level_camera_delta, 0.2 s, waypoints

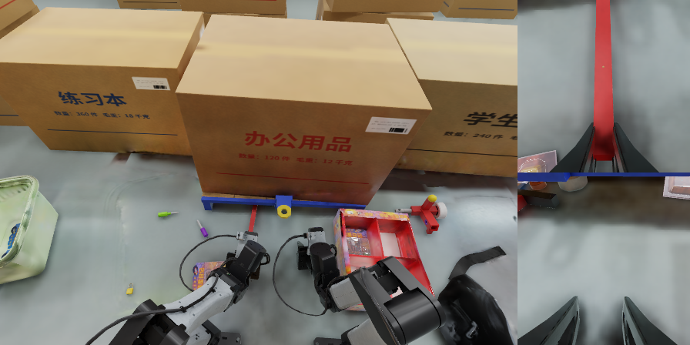R 167 845 355, -14 56 82, 99 6 13, 41. L -34 832 309, 7 76 64, 99 4 -14, 16. Camera 863, 1 79 62, 100 -1 0

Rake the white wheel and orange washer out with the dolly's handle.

R500500500500500500499 L510483514507501495484
